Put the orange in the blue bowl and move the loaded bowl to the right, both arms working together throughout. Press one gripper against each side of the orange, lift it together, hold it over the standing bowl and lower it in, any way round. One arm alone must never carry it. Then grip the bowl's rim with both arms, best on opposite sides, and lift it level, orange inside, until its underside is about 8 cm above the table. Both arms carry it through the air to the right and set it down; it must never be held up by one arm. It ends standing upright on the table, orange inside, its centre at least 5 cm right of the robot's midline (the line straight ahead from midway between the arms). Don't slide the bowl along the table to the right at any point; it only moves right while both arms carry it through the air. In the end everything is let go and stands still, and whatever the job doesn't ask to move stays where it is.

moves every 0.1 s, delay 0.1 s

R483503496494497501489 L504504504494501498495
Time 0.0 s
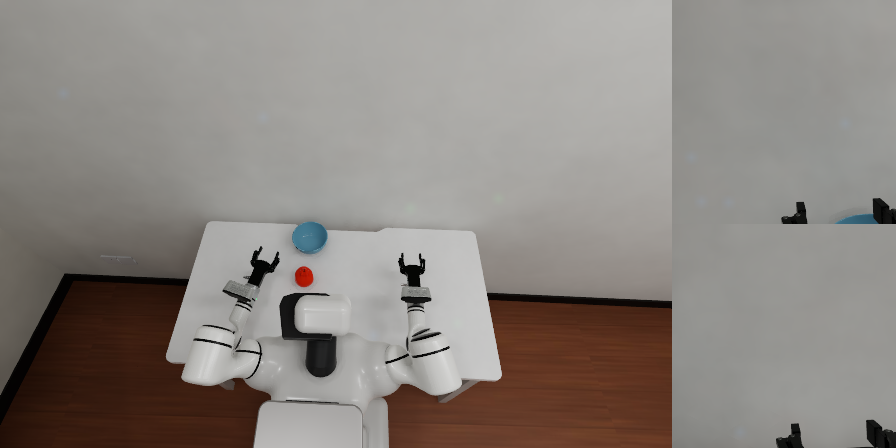C555 R566802423503500600600501497062e559752323 L432789421531493595595508470062e413752313

R466507491488493501489 L508508508488501497500
R455502490484490503482e554465525 L509511510484500497493
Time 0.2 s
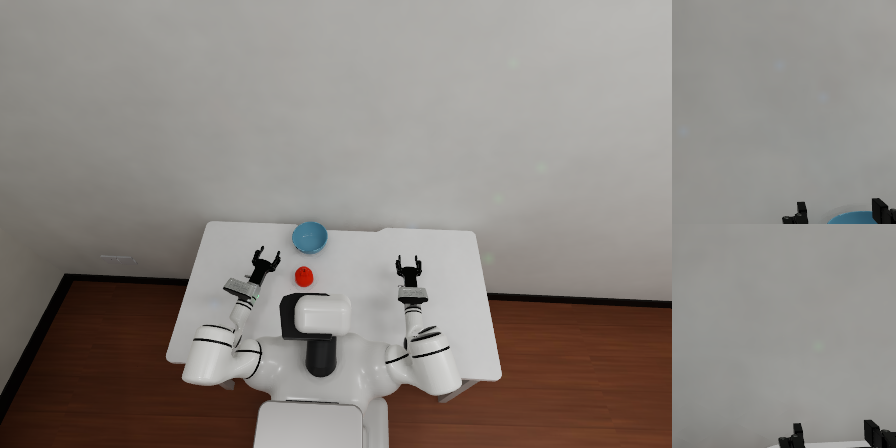C555 R560805421500506600600501500055e565749325 L434790423532498595595504469060e412752310

R455501490482490502487e538467523 L510513511482499496495
R453505490482490502483 L511512511482497496493
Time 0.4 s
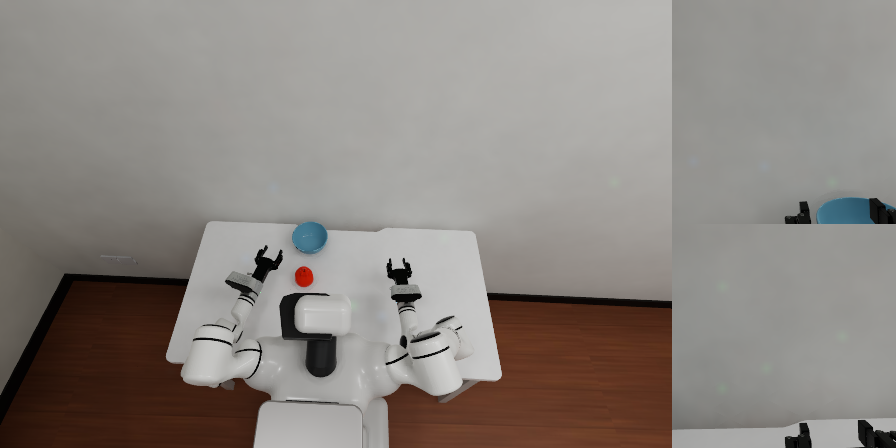C555 R549806419492519598600504507044e575743330 L436793425531509594595497469056e410751306

R453507489482490502489 L511512511482496496495
R451507489482490502487 L512511511482494495494
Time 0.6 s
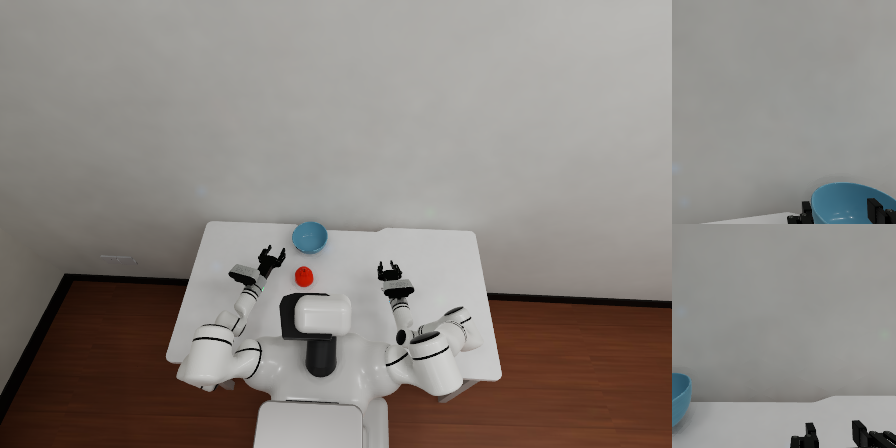C555 R539807416485532594599506514034e579737334 L438796427529521593595490472052e408751304

R450507489482490503492 L511511512482492495500
R450507489483490503491 L513510512483491495500
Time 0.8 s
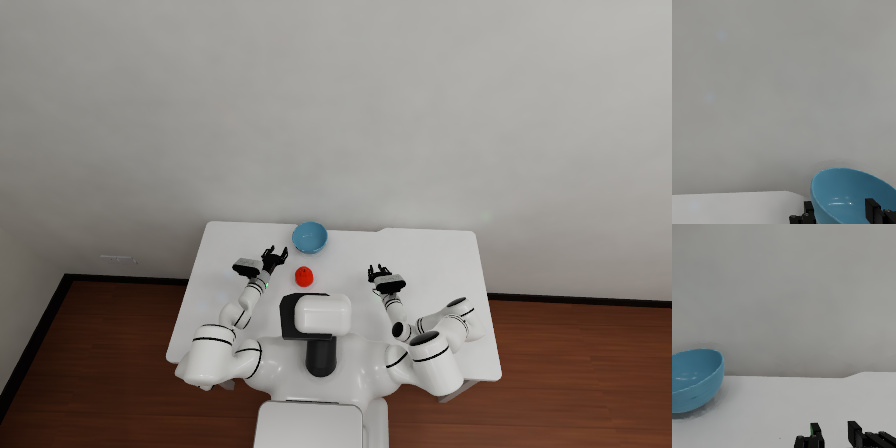C555 R528809414477544587597511520027e580732339 L440799429525533591596483479049e408750306

R451507489483490502494 L514510512483490495500
R452506490484491502494 L514508512484488495500
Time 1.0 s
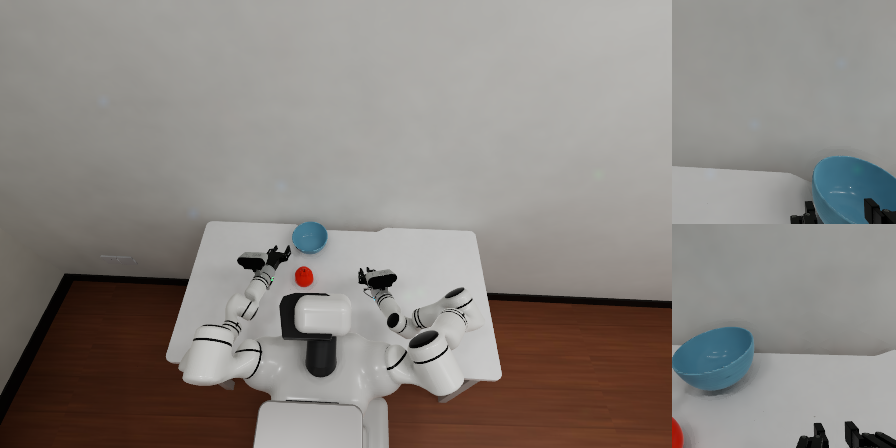C555 R518812411470554579595515526021e578728344 L442802431520544587597478489047e410751309

R453505490484491502500 L514508512484488495500
R455505489485491502500 L514508510485487495500
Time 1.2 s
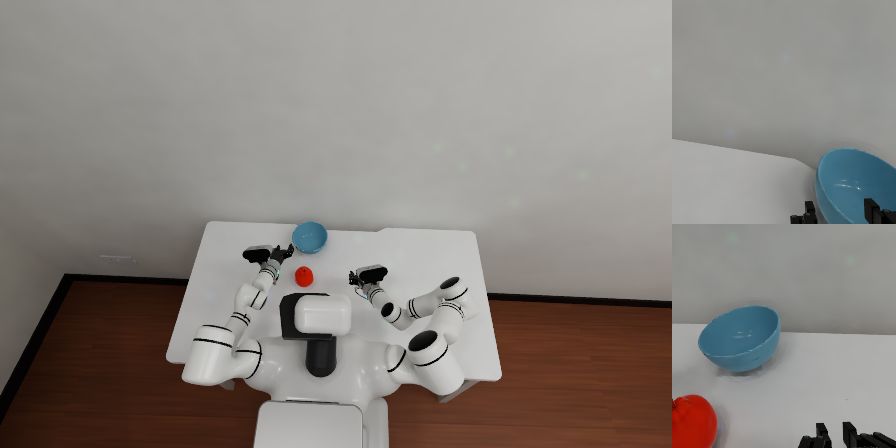C555 R509813409464562570593520530018e575723350 L444804434513554583597474501047e415752314

R456504490486492502500 L513507510486487495500
R465504493489493501500 L512507507488489496500e514491534
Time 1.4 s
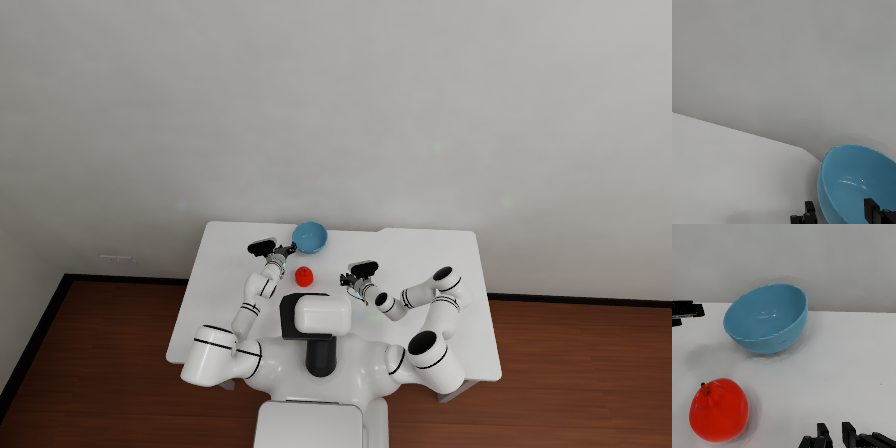C555 R502814407460568562592524532017e571720354 L446805436509561579596472511047e420752319

R472502494491494501500 L509505507491492498500e505489532
R486502497496497500500 L502501505496497501500
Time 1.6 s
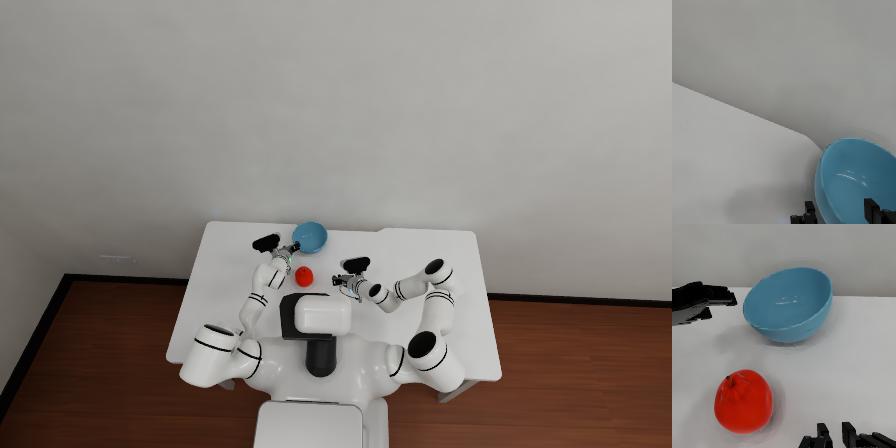C555 R493815406456573552589529535017e565716358 L449807437504569572592470524047e425750327

R495499500 L501499502
hold
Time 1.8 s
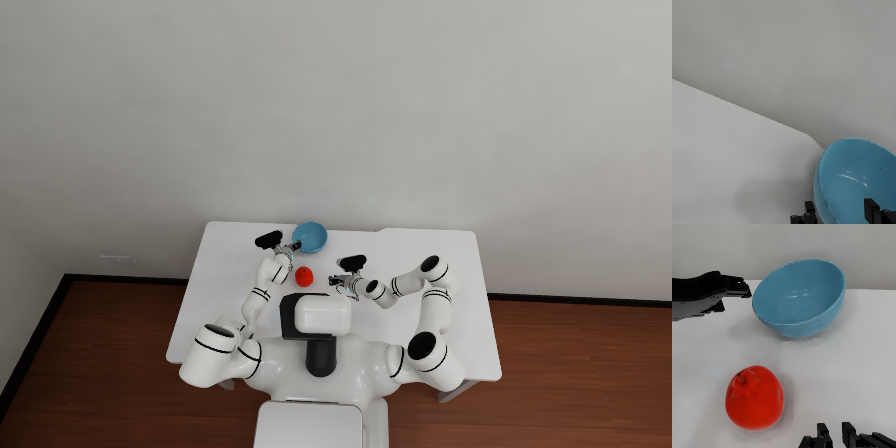C555 R490815405455574550589530536017e563714359 L449807438502570571592471526047e425749330

hold
hold
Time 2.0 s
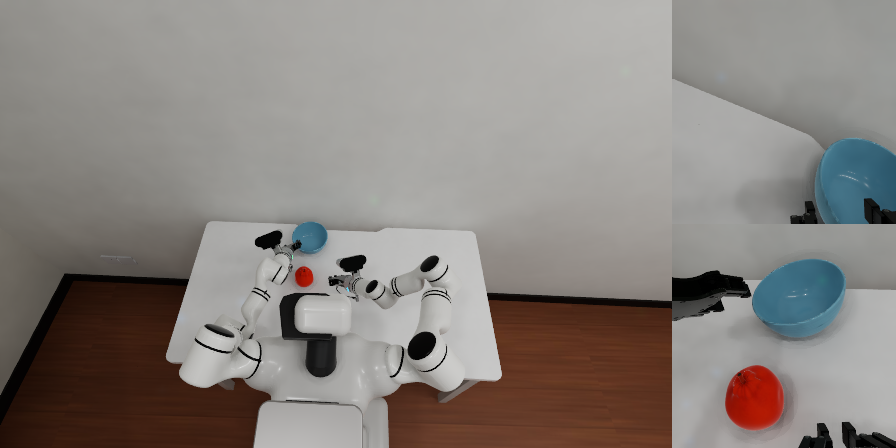C555 R490816405455574550589530536017e563714359 L449807438502570571592471526047e425749330

R500500501 L500510508499501499500
R501499502 L500519515499502497500
R501499502 L499512512
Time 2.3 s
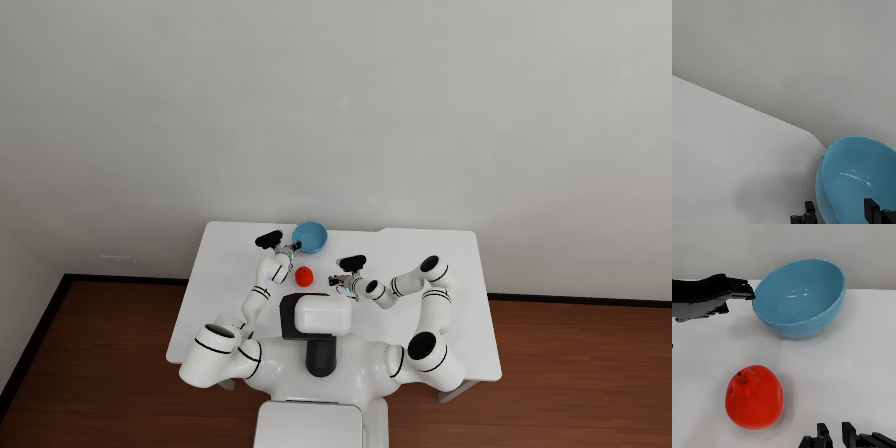C555 R490815405455574550589530536017e563714359 L450810440504571570592470525047e425748332

R501499502 L500509511501502499500e489490514
L502511512e490489517
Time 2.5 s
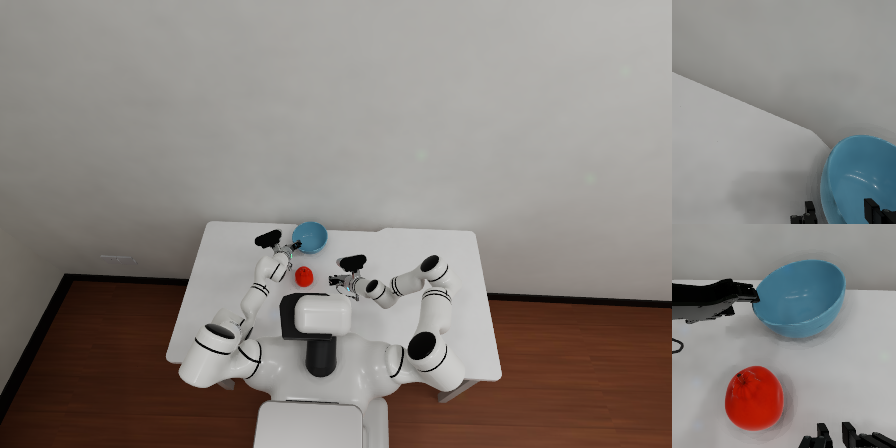C555 R490815405455574550589530536017e563714359 L449813441505571570592469525047e425747333

R501499502 L497512511500502500500
L500509509
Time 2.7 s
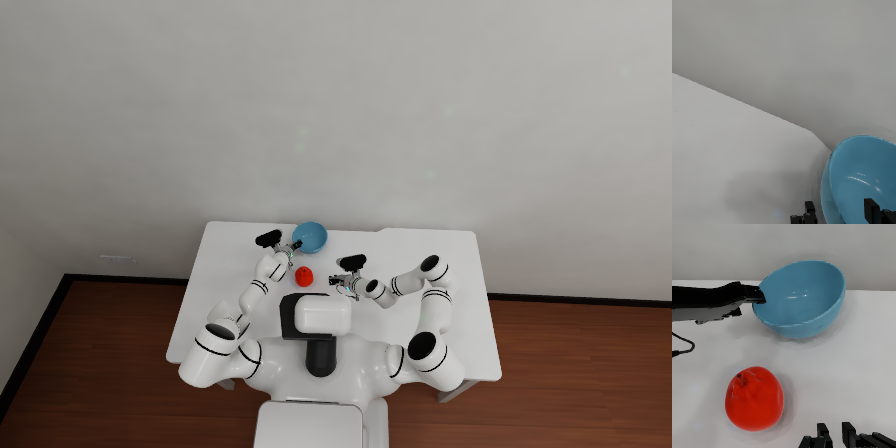C555 R490815406455574550589530536017e563714359 L450816444507571570592468524047e423745338

L501505507
L502504505
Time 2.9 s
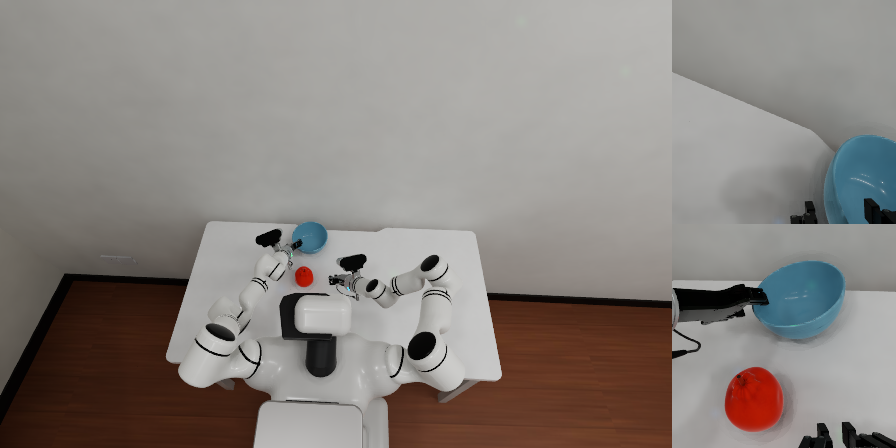C555 R491815406455574550589530536017e563714359 L449818445507571570592468523047e423743340

L502504505
L502506504e499493509
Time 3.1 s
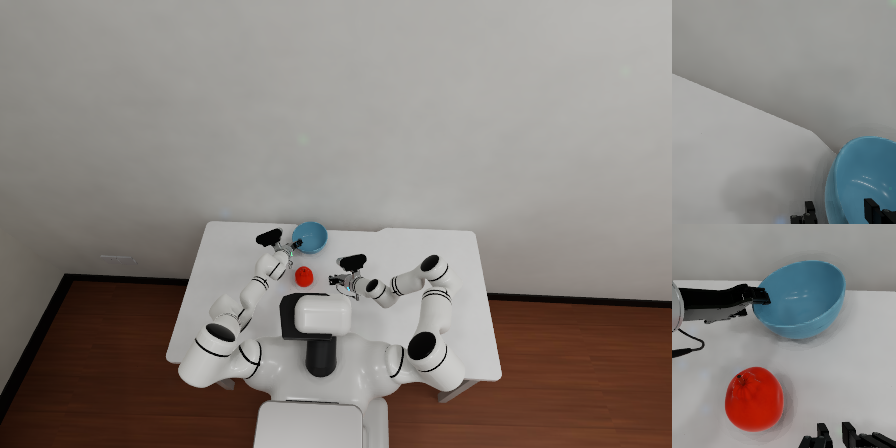C555 R491815406455574550589530536017e563714359 L449819446507571570592468523047e424743341

L502505505e499492510
L499504506
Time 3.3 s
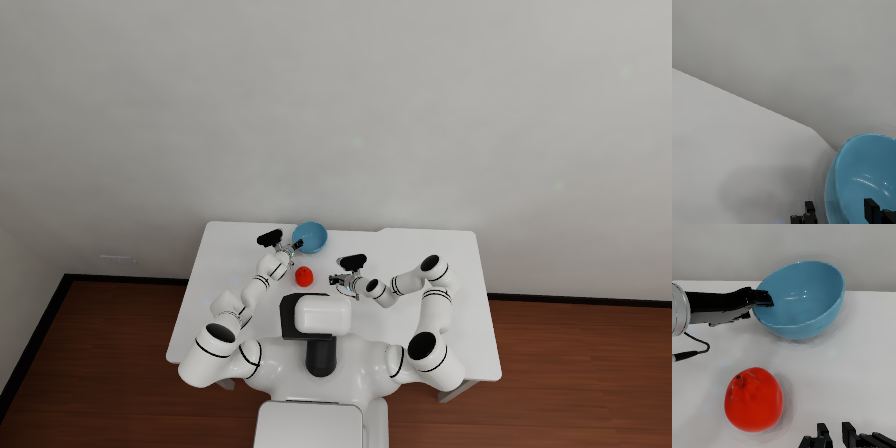C555 R491815406455574550589530536017e563714359 L450820447508571570591467524047e424741343

L500503504
L501501502500500500460
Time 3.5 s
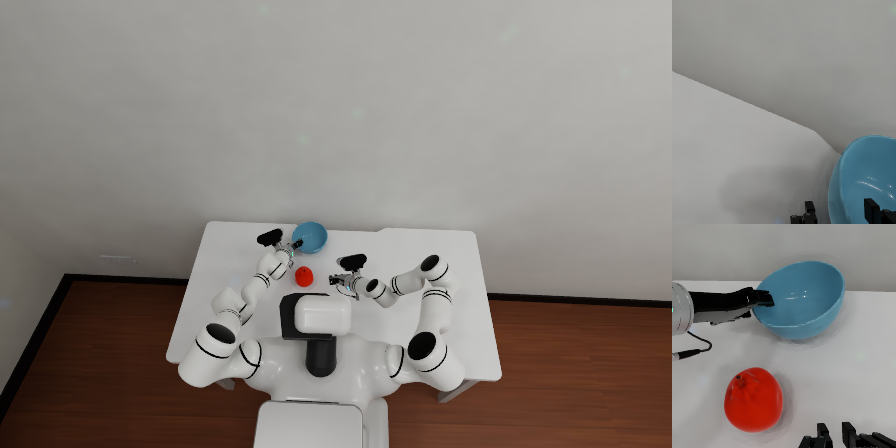C555 R491815406455574550589530536017e563714359 L450821448507571570592468523047e425740344

L502500501500500499460
L502499501500500499467
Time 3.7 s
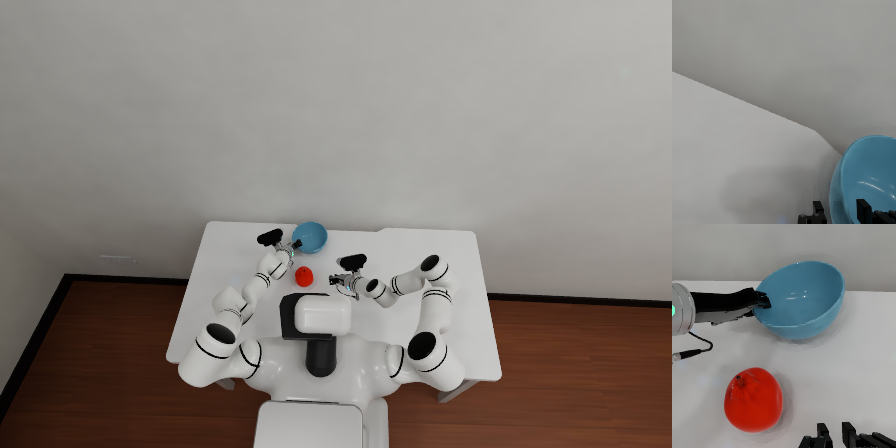C555 R491815406455574550589530536017e563714359 L450821448507571570592468523024e425740344

L500500500500500500486
L500499501501501500494
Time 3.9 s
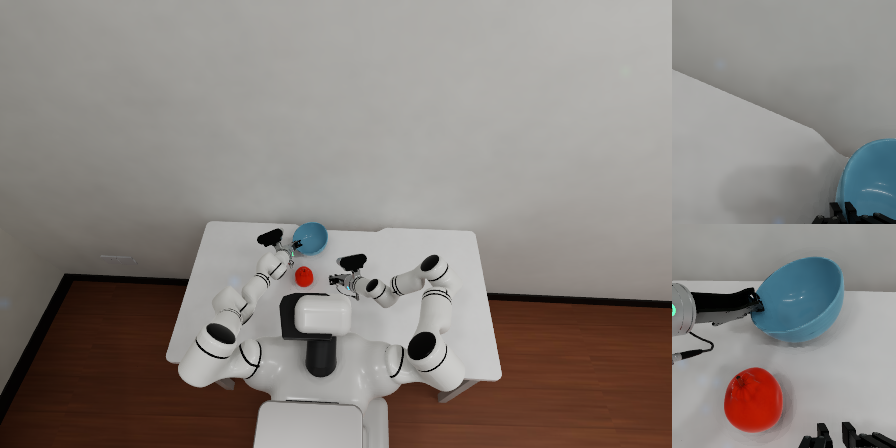C555 R491815406455574550589530536017e563714359 L450821448508571570592467523006e425740344

L500500501501500500494
L500500500500500500495
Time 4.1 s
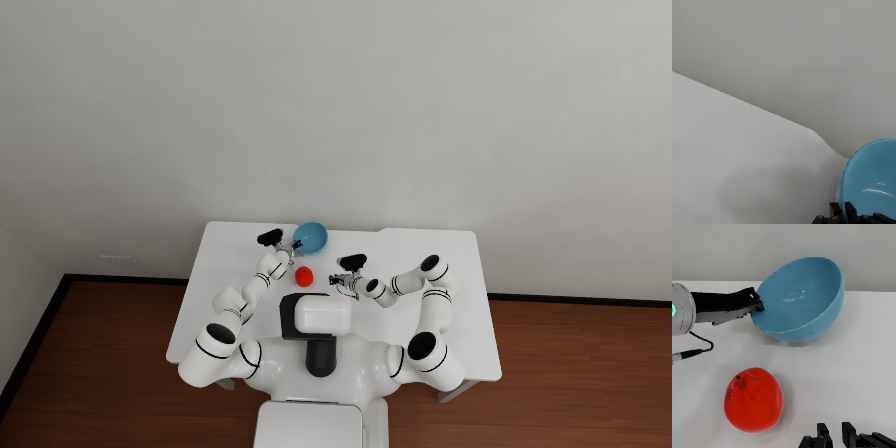C555 R491815406455574550589530536017e563714359 L450821448508571570592467523006e425740344

hold
hold
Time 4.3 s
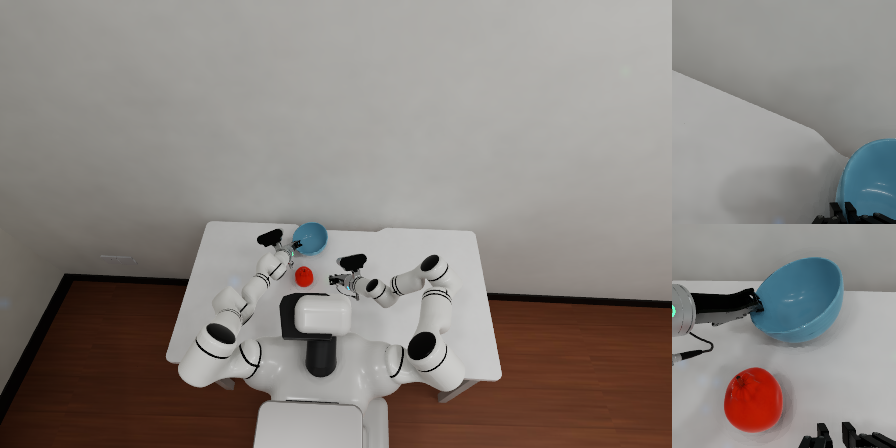C555 R491815406455574550589530536017e563714359 L450822448508571570592467523006e425740344

hold
hold
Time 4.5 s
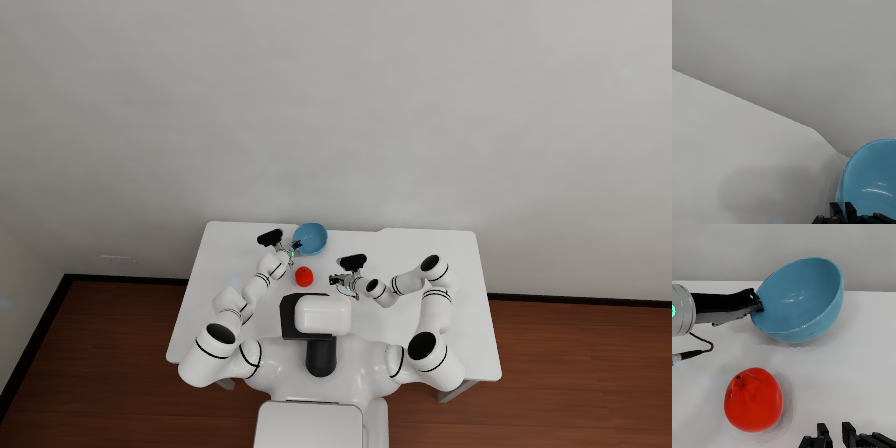C555 R491815406455574550589530536017e563714359 L450822448508571570592467523006e425740344

L500501494
L499503488
L495506477
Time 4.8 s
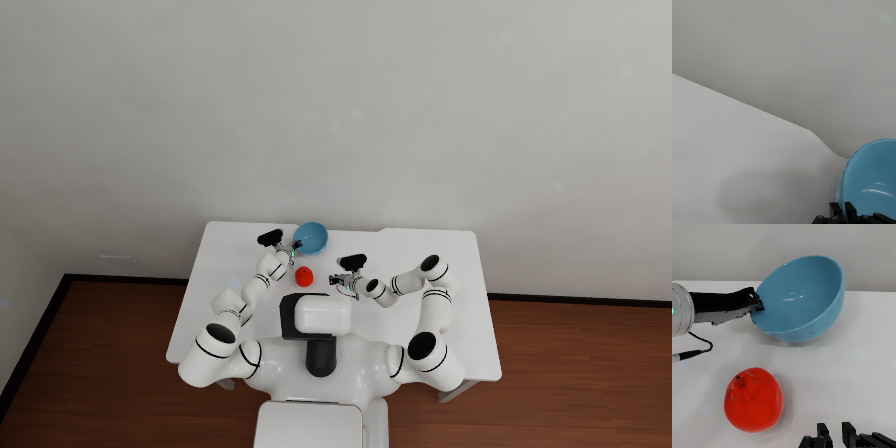C555 R491815406455574550589530536017e563714359 L450821448508570571592467522006e425741344

L494504471
L495503473
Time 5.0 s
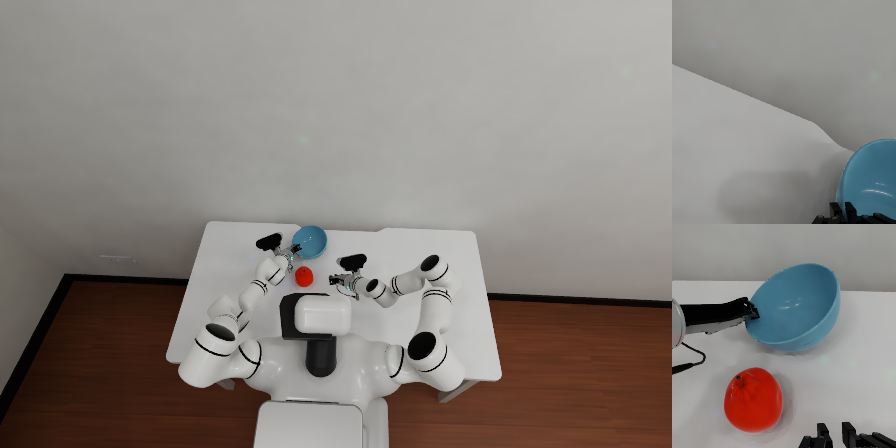C555 R491815406455574550589530536017e563714359 L449821443508570571592467522006e421744338

L496503478e485505484
L498502488500500500538e489501494
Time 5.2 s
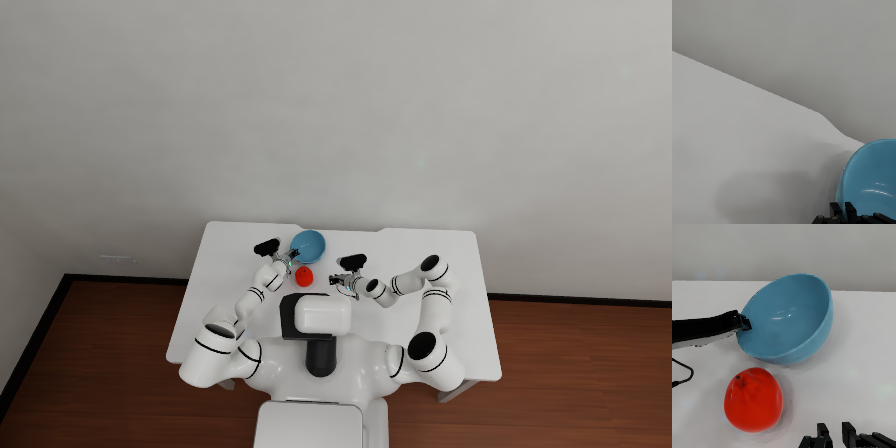C555 R491815406455574550589530536017e563714359 L448822438508571570591467523006e419746334

L496501497500500501538
L498501499499500500529
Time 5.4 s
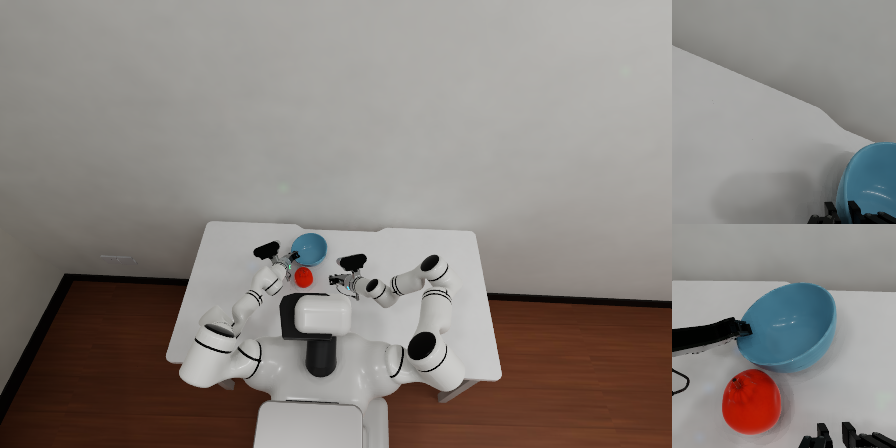C555 R491815406455574550589530536017e563714359 L448822436508570571592467522024e417746332

L499501499499500500509
hold
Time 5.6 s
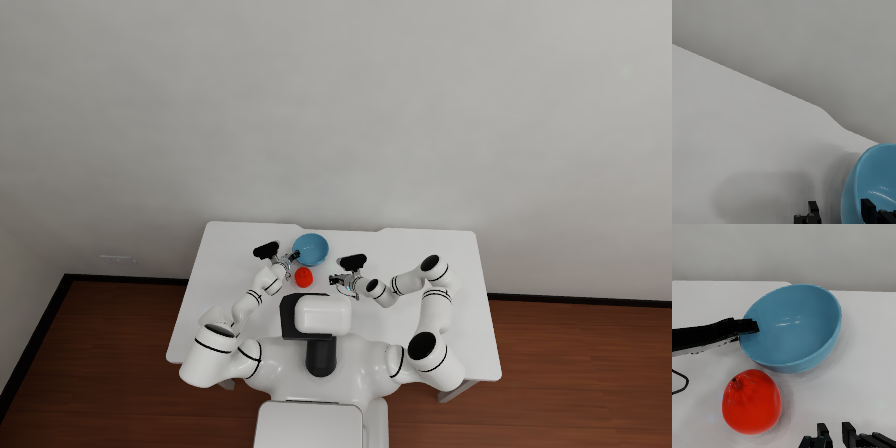C555 R491815406455574550589530536017e563714359 L448822436508571570592467523042e416746333

hold
hold
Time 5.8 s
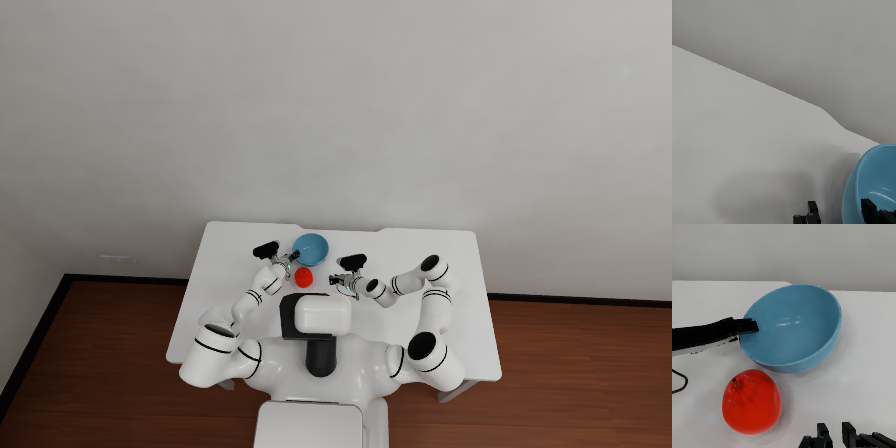C555 R491815406455574550589530536017e563714359 L448822436508571570592467523042e416746332

L499487493
L499474486
L497474485
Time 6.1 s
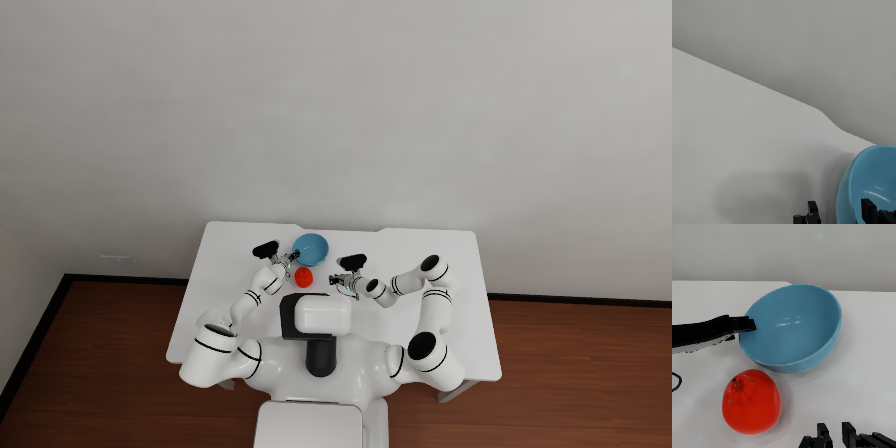C555 R491815406455574550589530536017e563714359 L448818434508571570592467523042e414746331

R497501500 L494488476499504501483
R495501500 L492497468499509501483
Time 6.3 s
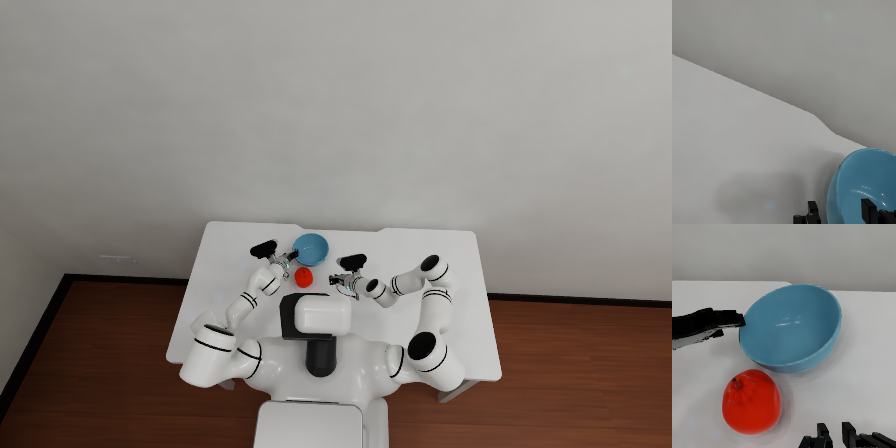C555 R491815406455574550589530536017e563714359 L448813431509571570592467521039e410746328

R493501499 L489502464498509501490e465491477
R493501499 L489503465498510501489
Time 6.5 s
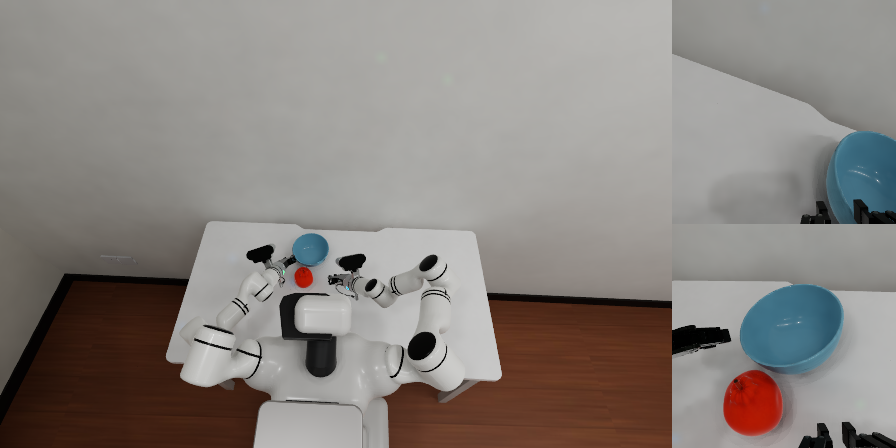C555 R490815406455574550589530536017e562714360 L446813424514571569594468515027e404745324

R492502499 L491505466499511501490
R493502499 L490506469499509501494
